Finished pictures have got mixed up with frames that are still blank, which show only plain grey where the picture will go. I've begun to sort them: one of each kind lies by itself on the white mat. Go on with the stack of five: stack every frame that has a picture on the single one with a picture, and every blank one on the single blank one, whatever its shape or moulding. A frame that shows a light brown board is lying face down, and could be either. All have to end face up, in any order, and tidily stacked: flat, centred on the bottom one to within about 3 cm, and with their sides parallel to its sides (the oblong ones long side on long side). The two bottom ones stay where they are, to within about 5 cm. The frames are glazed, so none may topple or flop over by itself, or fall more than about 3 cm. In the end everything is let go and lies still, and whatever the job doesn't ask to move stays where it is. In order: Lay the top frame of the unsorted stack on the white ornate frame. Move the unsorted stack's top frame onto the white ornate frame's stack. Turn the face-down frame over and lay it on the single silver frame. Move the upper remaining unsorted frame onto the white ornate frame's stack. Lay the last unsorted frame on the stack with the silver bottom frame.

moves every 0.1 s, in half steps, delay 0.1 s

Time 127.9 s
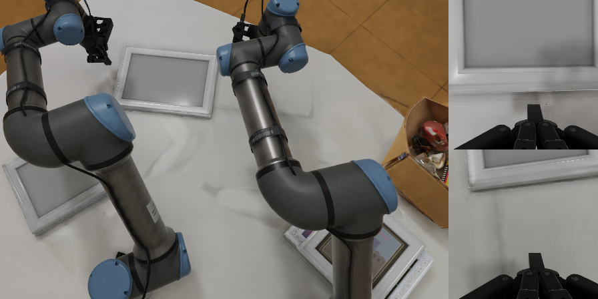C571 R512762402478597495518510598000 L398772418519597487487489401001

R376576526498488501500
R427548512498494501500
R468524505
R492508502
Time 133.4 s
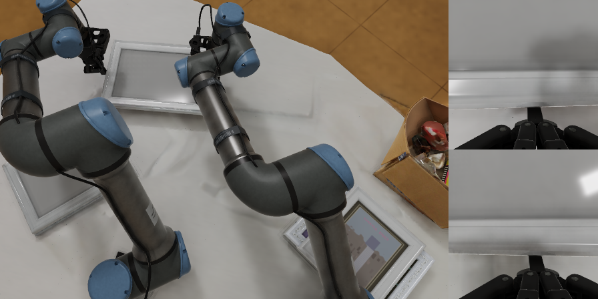C571 R491774402482598491509510599000 L394774410517598488491489401001

R473488487501492502500 L494490472
R473488487501494502500 L492490473500494500500
R473488487501494502500 L492492473502496499500
R472486487501494502500 L492492473502494499500
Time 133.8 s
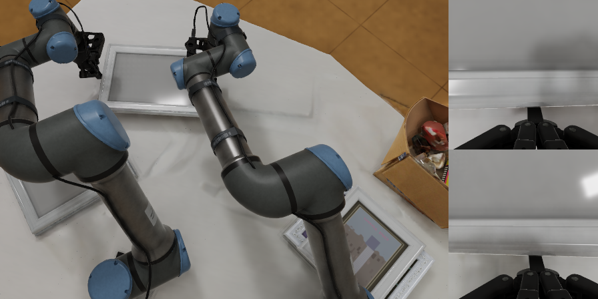C571 R488773399482598491505510599000 L390773404517598488495489401001

R474486489501494502500 L493492475
R476488488499494502500 L495492474499496498500
R474488489501494502500 L495492474499496498500
R473488487501492502500 L492492473499494498500
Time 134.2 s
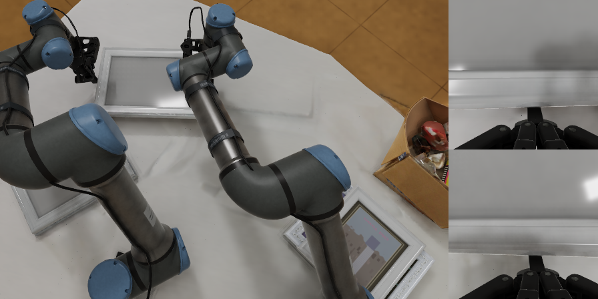C571 R485772398482598490502511599000 L388772400517598489498489401001

R472490487501492502500 L492490473501494498500
R472488487501492502500 L492492473501494498500
R473488487501494502500 L492492473
R472486487501494502500 L492492473500496500500
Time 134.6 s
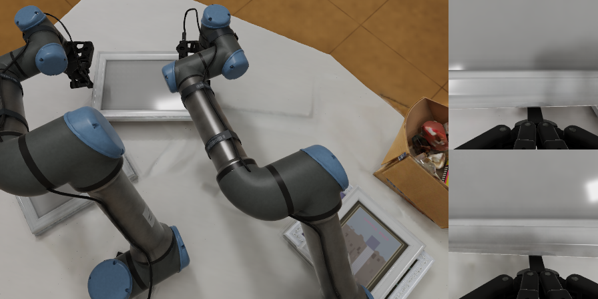C571 R482771396483598489498511599000 L385771394518598490502489401001

R474488489 L495492474500496500500
R474488489501494502500 L493494475500494500500
R473490487501494502500 L492496473
R471492485501494502500 L492496473501496498500
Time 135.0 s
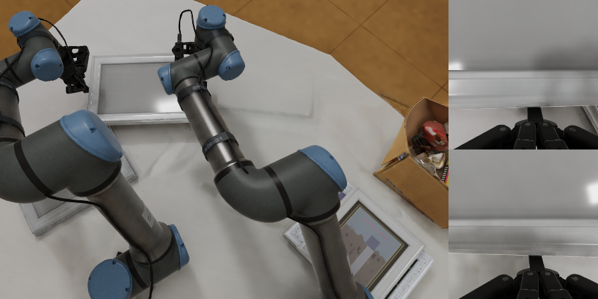C571 R479770394483598489496511599000 L382771390518598490504489401001

R472492483501494502500 L492496473501496498500
R470492483501494502500 L491496474
R471490485501494502500 L492496473502496499500
R471492485501494502500 L491496474502496499500
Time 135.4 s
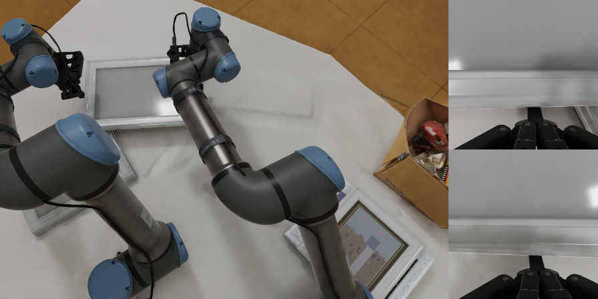C571 R476770392483598488492511599000 L379771384518598491507489401001

R473492487501494502500 L493496475500494500500
R473492485501494502500 L493496475
R473492485 L493496475499496498500
R470492483501494502500 L492498473501496498500
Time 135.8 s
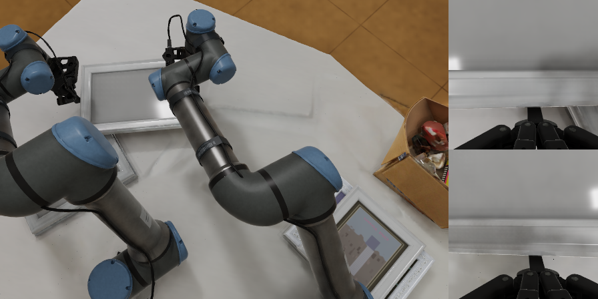C571 R473770390484598487490511599000 L376770379518598491510489401001

R470494483501494502500 L491498474
R471492485501494502500 L492498473502496499500
R470494483501494502500 L491498474499496498500
R470492483501494502500 L492498471499494498500
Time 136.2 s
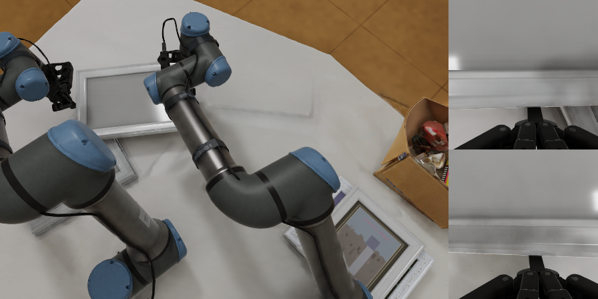C571 R470770387484598487487511599000 L373771375519598492513489401001

R472494483501494502500 L493498475
R473492485 L493498475502496499500
R473494485501494502500 L491498475
R470492483501494502500 L490498472502496499500
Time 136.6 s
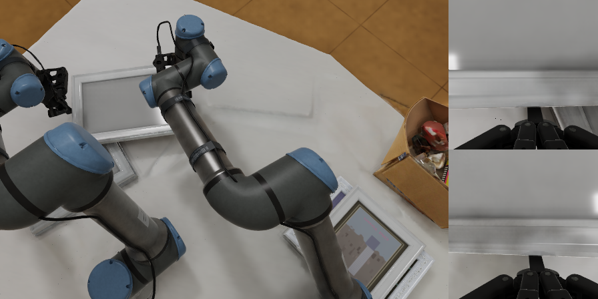C571 R466770385484598486485511598000 L370771369519598492516489402001

R470494483501494502500 L492498473500496500500
R470492483501494502500 L491498474500494500500
R470494483501494502500 L491498474
R470492483501494502500 L490498472501496498500
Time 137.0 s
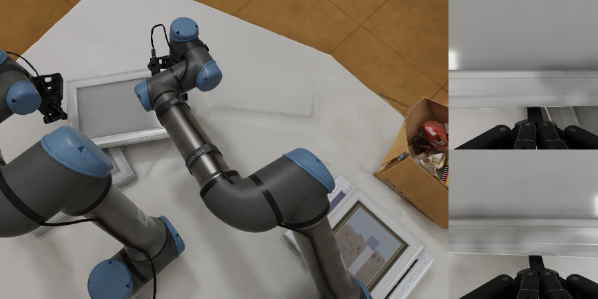C571 R463771383485598486482511598000 L367771365519598493518489402001

R473494485 L493498475
R473492485502494501500 L493498475501496498500
R472494483501494502500 L493498475500496500500
R470492483501494502500 L492498473500494500500
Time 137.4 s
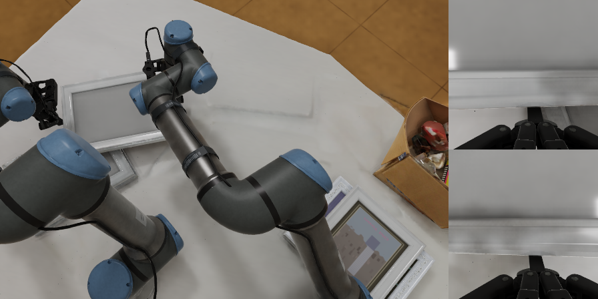C571 R459771380485598486479511597000 L365771360520598493521489403001

R470494483501496502500 L491498474
R470494481501494502500 L491498474501496498500
R470494481501494502500 L491500474501496498500
R470492483501494502500 L492500473
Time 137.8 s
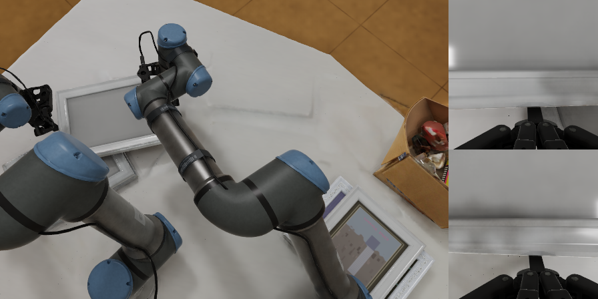C571 R456771378486598485476511597000 L362771355520598494523489403001

R472494483 L493498475502496499500
R472494483501494502500 L493498475500496500500
R470494483501494502500 L491498474500494500500
R470492481501492502500 L491500474
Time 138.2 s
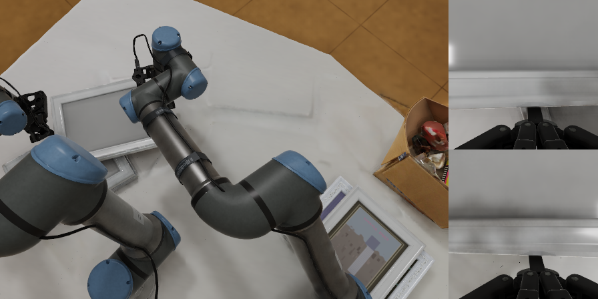C571 R452771376486598485474511596000 L359771350520598495526489404001

R470492481 L490498472501496498500
R472494481501494502500 L492500473501496498500
R470494481 L492498471
R472494481501494502500 L492500473500496500500
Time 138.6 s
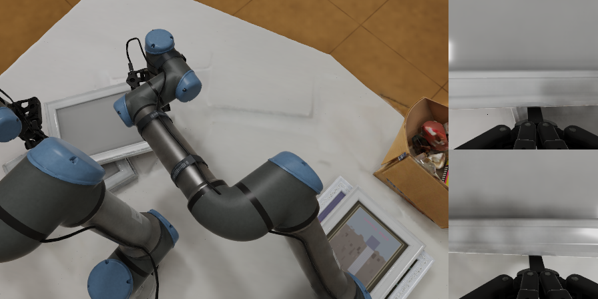C571 R449771373486598485471511595000 L356771345520598495529489405001

R472492483 L491498475500496500500
R472494483501494502500 L493500475500494500500
R470494483501494502500 L491498475
R470494481501494502500 L491500474501496498500
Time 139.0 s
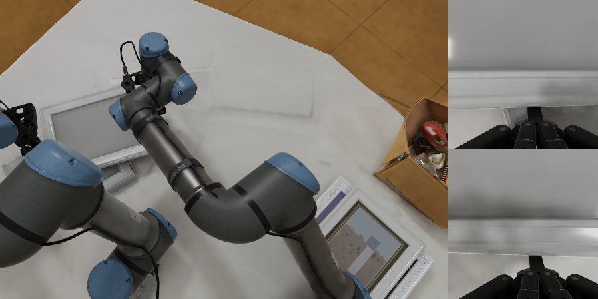C571 R445771370487598484468511594000 L353771339520598496532489406001

R470494481501494502500 L491500474501496498500
R470494481501494502500 L492500473
R470494483501494502500 L492498473502496499500
R470494481501494502500 L491498474500496500500
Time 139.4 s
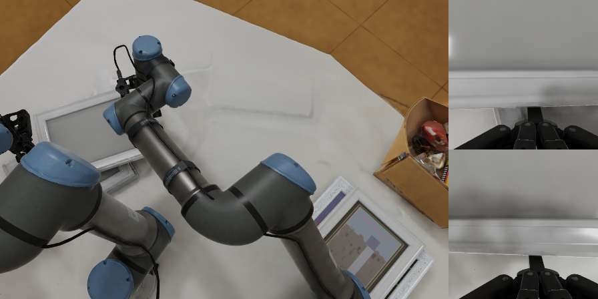C571 R441771368487598484465511593000 L350771334520598496534489407001

R472494481 L492500473500494500500
R470494481501494502500 L491500475
R470494481501494502500 L492500473501496498500
R470494481501494502500 L491498474501496498500
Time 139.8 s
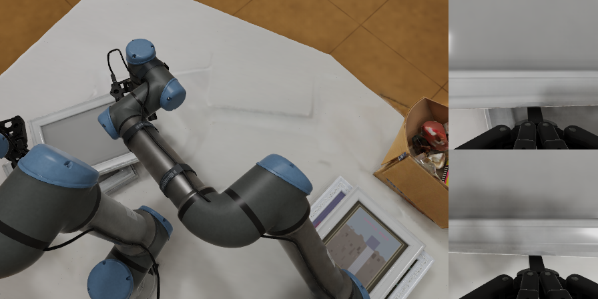C571 R437771365487598484462510592000 L347771329520598497537489408001

R470496481498494501500 L492500473501494498500
R470496481498494501500 L492500473
R470496481498494501500 L491500474500496500500
R469496479501494502500 L491498474500496500500
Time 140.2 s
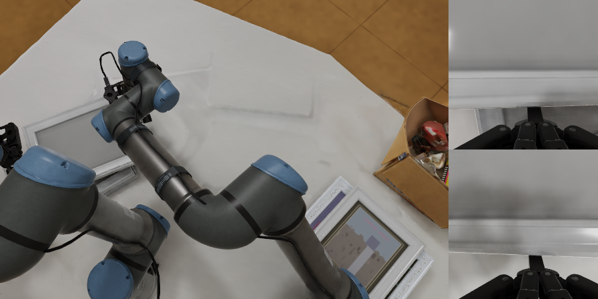C571 R433771363488598483460511591000 L345771324521598497540489409001

R472496481 L491500475
R472498481501494502500 L493500475502496499500
R472496481 L493500475502496499500
R469494479501494502500 L491500474502494499500
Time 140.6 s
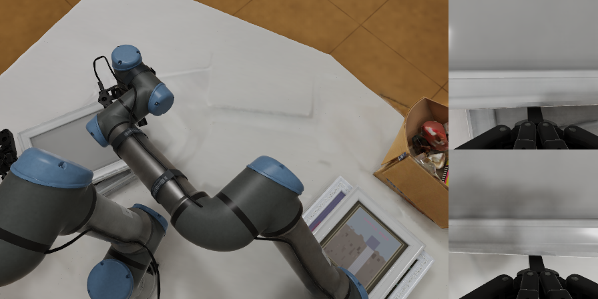C571 R430771360489598483458511590000 L342772319520598498542489410001

R469494479501494502500 L491500475501494498500
R468494482501494502500 L491500474
R470494481501494502500 L492498473499496498500
R470496481498494501500 L492500473500496500500
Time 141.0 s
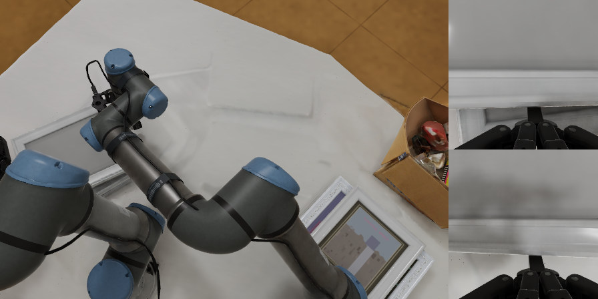C571 R425771358489598483455510589000 L339772314521598499545489411001

R474498480498494501500 L494500477
R472498481 L494500477502496499500
R469498479501494502500 L491500475502496499500
R469498479501494502500 L491500474502494499500
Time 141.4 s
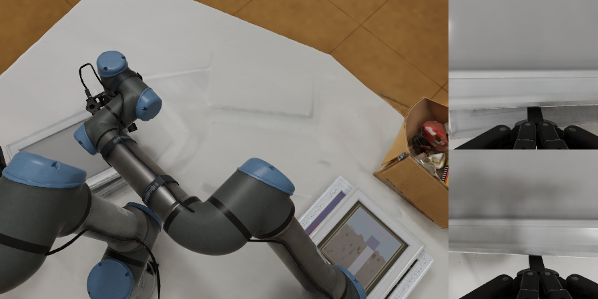C571 R421771355490598482452511587000 L336772308521598499548489413001

R469500479501492502500 L491502475500494500500
R469498479 L491502475
R467500480501494502500 L491502474499496498499
R467498480 L491500474501496498500
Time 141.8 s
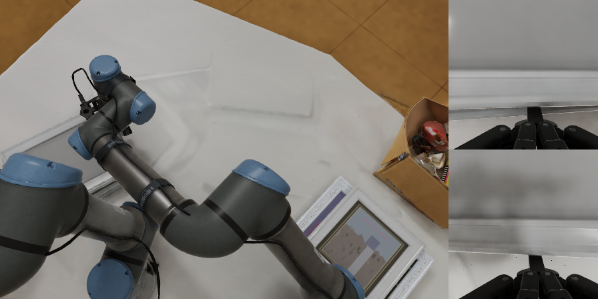C571 R418772352490598482450511586000 L334772304520598500550489414001

R470498481498494501500 L493500475
R472504483 L494508479502496499500
R477510486498494501500 L497514482
R482514488 L499516490
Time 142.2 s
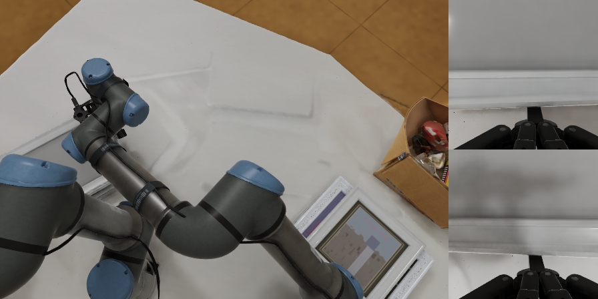C571 R414772350491598481448511584000 L331773299521598500552489415001

R487514491 L501514496
R492514492 L504516501
R493514491 L504518501
R494510493 L506514500
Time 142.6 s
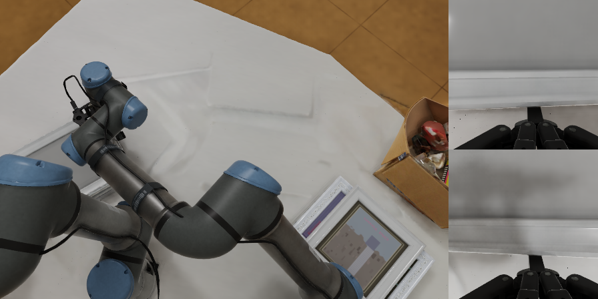C571 R413775349491598481447511584000 L331775297520598501553490416001

R494508493 L504510501
R497508497 L504506501500498500500
R499508498 L502508501
R505502503502500499500 L497502497
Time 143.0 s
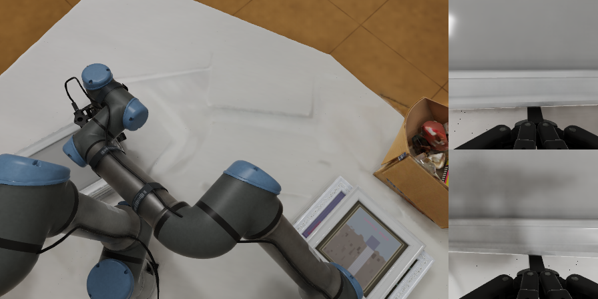C571 R412777349491598481446511584000 L331777297520598501553490416001

R510498506 L493496496
R515448510502500499522 L488448493500500500521
R517400510500500500522 L485404492498500501521
R518380512500500500540 L485384490499500502540
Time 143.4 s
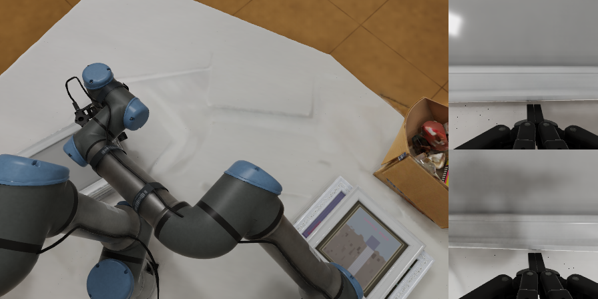C571 R414773350491598482446511584008 L329773296521598501554489416008

R517398510500500500540 L485402490500500500540
R513428511500500500540 L490430493500500500540
R513442509500500500540 L490446494500500500540
R507470504500500500540 L498472499501500502540
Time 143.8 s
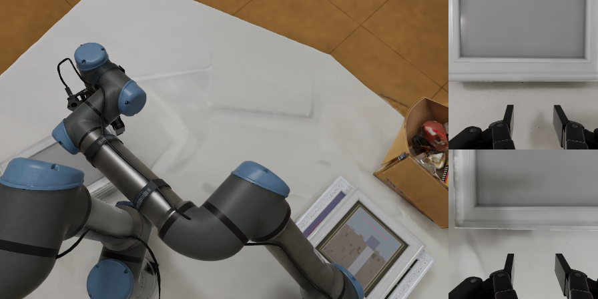C571 R416756351491598482446511584050 L327756295521598500553489416049

R505486503500500500532 L498486499501500502533
R502494501501500502519 L500496500501500502521
R502496501500500500507 L500498500500500500509
R502498501
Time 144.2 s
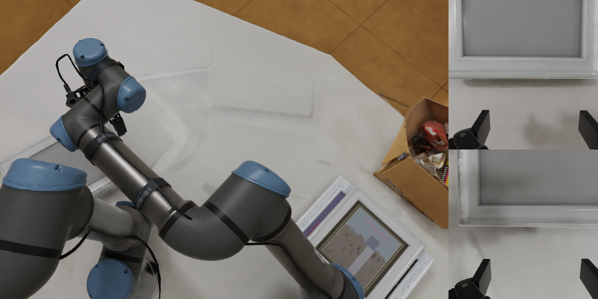C571 R417754352491598482446511584088 L326754294520598500554489416088

R502496501
hold
hold
hold
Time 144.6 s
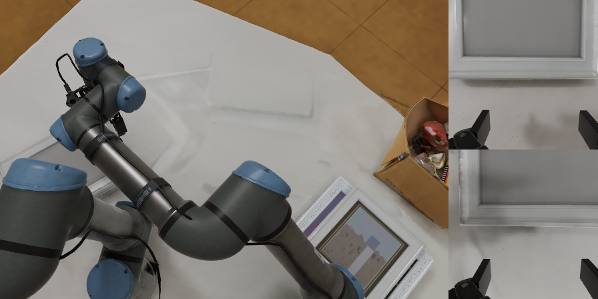C571 R417754352491598481446511584088 L327754294520598500554489416088

hold
hold
hold
hold
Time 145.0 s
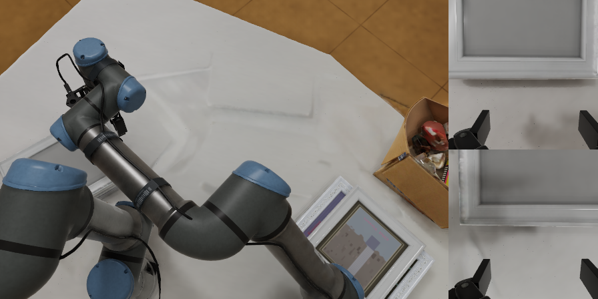C571 R417754352491598481446511584088 L327754294520598500554489416088

hold
hold
hold
hold
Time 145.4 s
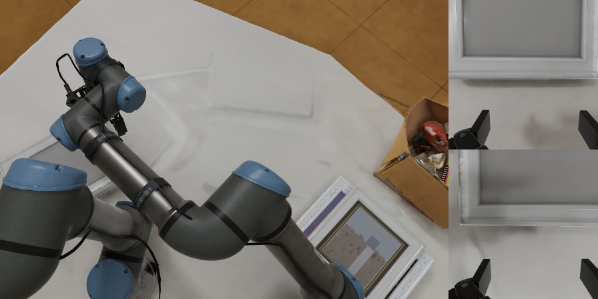C571 R417754352491598481446511584088 L327754294520598500554489416088

hold
hold
hold
hold
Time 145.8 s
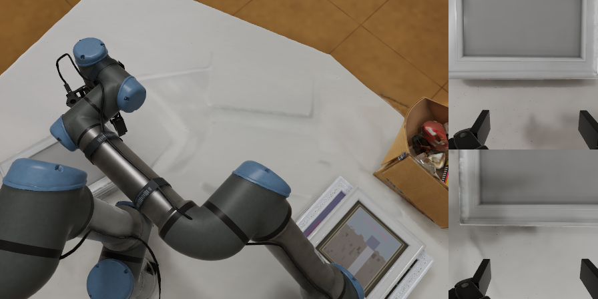C571 R417754352492598481446511584088 L327754294520598500554489416088

done
